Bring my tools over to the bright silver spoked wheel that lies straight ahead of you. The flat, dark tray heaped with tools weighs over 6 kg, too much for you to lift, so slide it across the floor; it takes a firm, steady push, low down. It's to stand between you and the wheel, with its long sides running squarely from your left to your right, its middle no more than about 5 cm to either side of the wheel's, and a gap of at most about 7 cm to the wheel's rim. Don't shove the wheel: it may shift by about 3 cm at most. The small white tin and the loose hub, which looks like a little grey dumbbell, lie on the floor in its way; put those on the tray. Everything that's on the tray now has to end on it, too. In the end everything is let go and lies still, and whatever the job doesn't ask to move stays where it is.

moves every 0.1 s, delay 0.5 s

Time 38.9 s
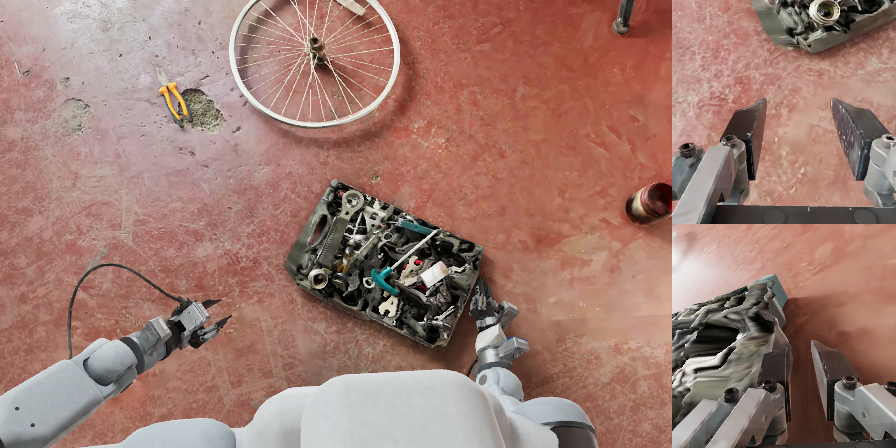C575 R596859310503546589585545474015e600751190 L443811284552575542562501422041e377677213

R460486515504492505500
R455485517504491506500
R456485516504492505500
R451483518505491506500
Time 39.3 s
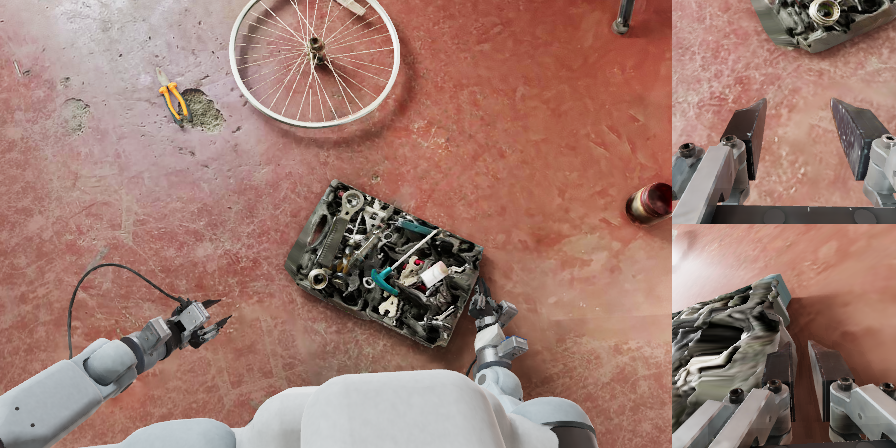C575 R595858310503546589586545474012e600751190 L443811284552575542562501422041e377677213

R452484518505491506500
R446482520505490507500
R448483520505490506500
R442481523505489507500e500504508
R445483522505489506500
R440480522505489506505e498504507
R443482522505489506500
R438481523505488506505e497505508
R440483522505489506500
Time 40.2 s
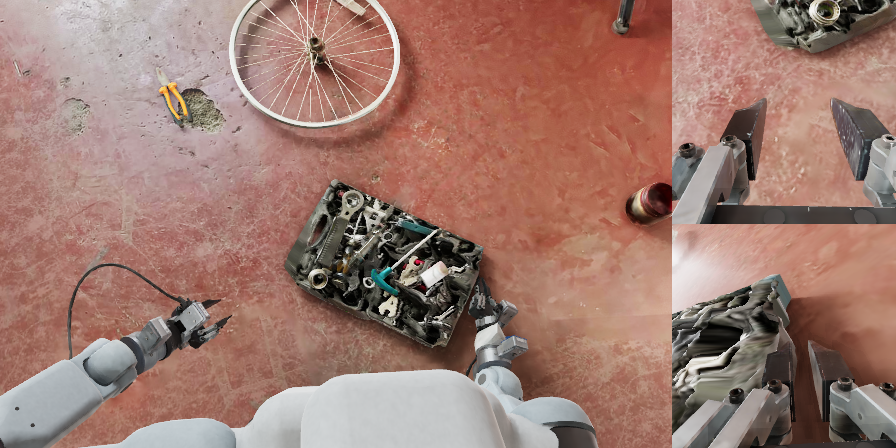C575 R595859311502545589586545475011e600751190 L443811284552575542562501422041e377677213

R433481524505488506500e496506509
R431481526505488506500e496507510
R431480526506488507500e495507510
R431479526506488508500e494507509
